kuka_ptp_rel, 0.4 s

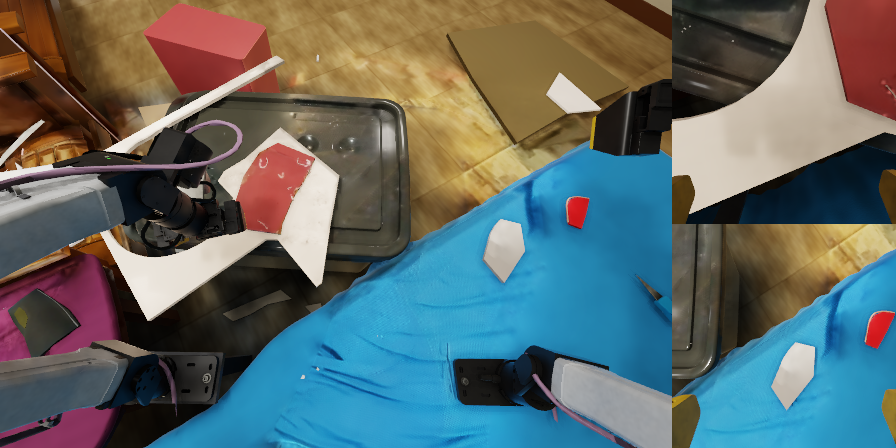R joints -13 76 96 -81 -7 -11, 277 -355 325, 49 0 -87, -1 -100 0, 94. L joints -16 85 50 -46 -6 -31, 260 251 68, 17 6 -98, 26 -96 -1, 94. Camera 53 -1 574, 40 1 -91, 1 -100 0

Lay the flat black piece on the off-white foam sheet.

L: PTP_REL {A1 9.62, A2 -6.33, A3 -5.08, A4 -0.28, A5 0.72, A6 4.65}
L: GRIP(94.4)
